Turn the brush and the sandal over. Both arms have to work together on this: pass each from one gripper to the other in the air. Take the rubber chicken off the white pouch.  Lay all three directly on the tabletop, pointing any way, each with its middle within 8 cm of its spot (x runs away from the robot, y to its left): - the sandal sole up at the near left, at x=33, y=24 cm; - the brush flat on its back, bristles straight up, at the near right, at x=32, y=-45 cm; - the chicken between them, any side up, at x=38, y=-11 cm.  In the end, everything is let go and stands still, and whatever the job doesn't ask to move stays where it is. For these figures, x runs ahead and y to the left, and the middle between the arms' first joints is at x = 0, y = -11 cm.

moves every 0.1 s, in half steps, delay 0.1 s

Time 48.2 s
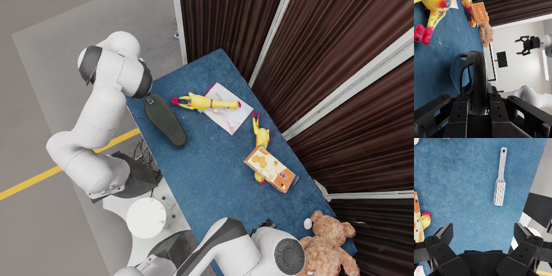C576 R540721219496600499427496431085e443626160 L440765362558511419491402480014e433671346

R509494495505502492500 L499516503
R509494495505500492500 L499514503
R507496496 L498510501
R506496499 L498506501
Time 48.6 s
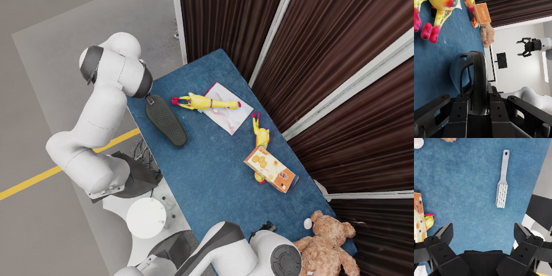C576 R541720218499600500428500431085e441626159 L440768362558511419492402481014e433673347

R505496501 L500502500
R507494503
R507494503
R507494503
R507494503
R507494503
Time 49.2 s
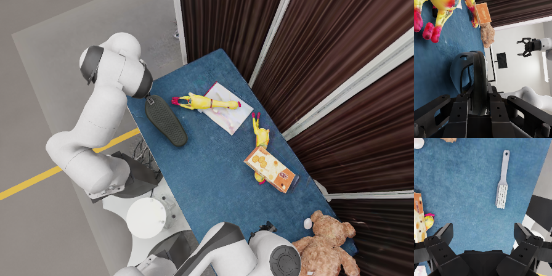C576 R541721218500600501428500431085e440626159 L440768362558511419492402481014e433674347

R503496501
hold
hold
hold
L498500501498500501540
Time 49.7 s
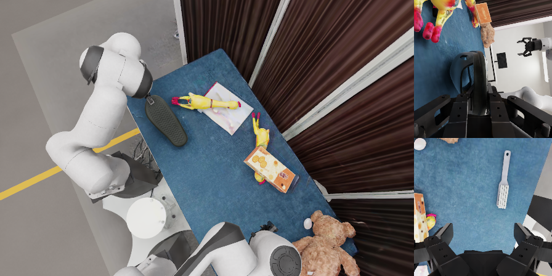C576 R541720218500600501428501431085e440626159 L440768362558511419492402481014e433674347

L498498501498500501540
L498498501500500500540
L498500501500500500540
L482494525503502501540
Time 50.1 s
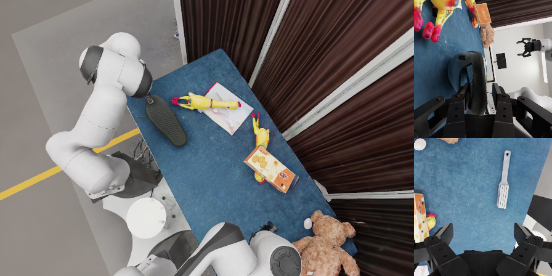C576 R541720218500600501427501431085e440626159 L440768362558510420492402482037e432674348

L466488548503502501540
L453482565503500501534
L468490540500500500525
L504482519512506504516
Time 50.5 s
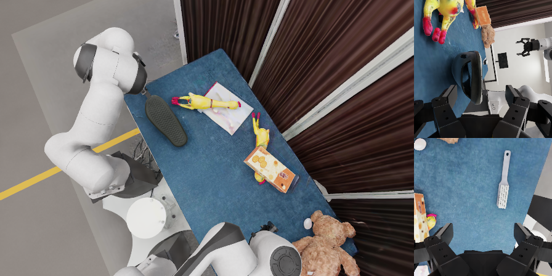C576 R541720218500600501427501431085e440626159 L433765371559512420493402480073e428674350

L531468509527514510507
L545452506539516514500
L544452495537512515500
L547472486535510512500
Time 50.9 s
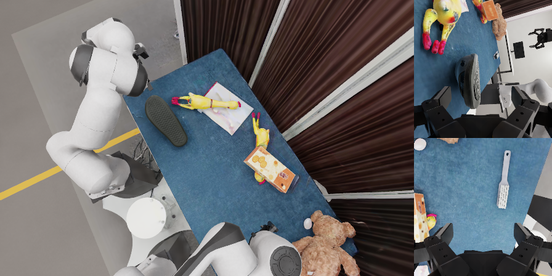C576 R541720218500600501427501431085e440626159 L439758374550531419496407462084e431664342

L553482487535512512500
L559490490536512513500
L559500490536512513500
L560510487536512513500
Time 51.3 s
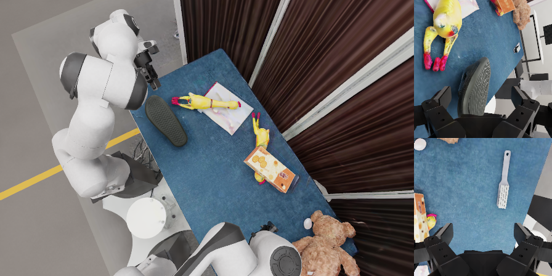C576 R541720218500600501427501431085e440626159 L451754372540554426499420440084e435649325

L563510488535512512500
L562508491535510512500
L560508492535510512500
L560508492538512512500
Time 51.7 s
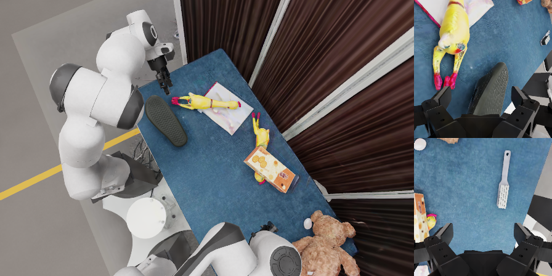C576 R541720218500600501427501431085e440626159 L464755370529574440499437422084e435641311

L562506491538512512500
L560506492536512513500
L559508493535510512500
L561506494535512512500
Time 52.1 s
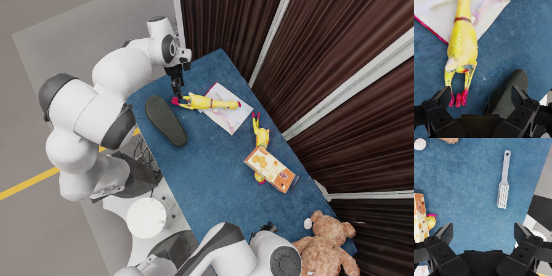C576 R541720218500600501427501431085e440626159 L478757369517590459496459409084e433636300

L561506494535512512500
L533502497521506508500
L528502500517504506500
L524504502520506507500
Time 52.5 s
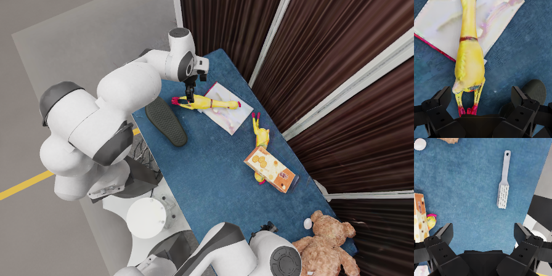C576 R541720218500600501427501431085e440626159 L489758367509597477492478403084e434635293

L541502499523508507500
L527504491513504506500
L511502503510502506500
L511498507511504503500
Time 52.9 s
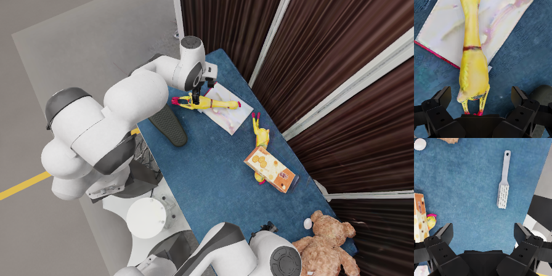C576 R541720218500600501427501431085e440626159 L495759366504599488489489401084e436636289

L522500498514504503500
L519504496511504503500
L510504501509502504500
L511500503507502503500
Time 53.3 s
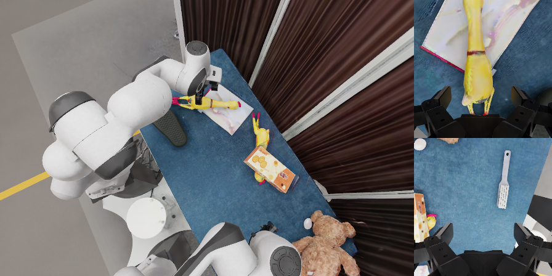C576 R541720218500600501427501431085e440626159 L498759366502600496486496401084e437636286

L514500501509504504500
L514500501508502502500
L507500500
hold
